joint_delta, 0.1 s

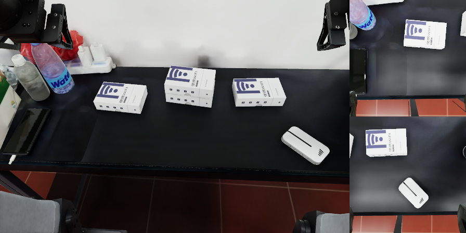R joints -12 77 99 -83 -5 -12, 277 -273 308, 49 -1 -87, 2 -100 2, 98. L joints 12 77 98 -83 7 10, 275 269 304, 48 -1 -88, 0 -100 1, 98. Camera -88 -4 548, 63 6 -77, 6 -100 -3

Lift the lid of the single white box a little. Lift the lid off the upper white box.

R502509487515488466500 L500507488512512536500
